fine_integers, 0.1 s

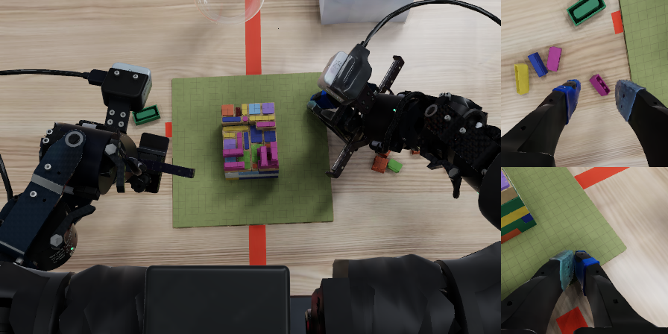R 318 -78 13, 42 67 -62, 85 -53 0, 0. L 247 137 43, 31 -9 -95, -24 -97 1, 31. Camera -15 -2 849, 29 1 -96, -3 -100 -1
31760,-7783,1324,-21836,-12147,-10653,0,24696,13733,4275,30301,-3735,4995,3081

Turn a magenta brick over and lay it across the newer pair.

31863,-7612,1502,-21763,-12100,-10723,0,24503,14032,5168,28771,-6702,6916,3168
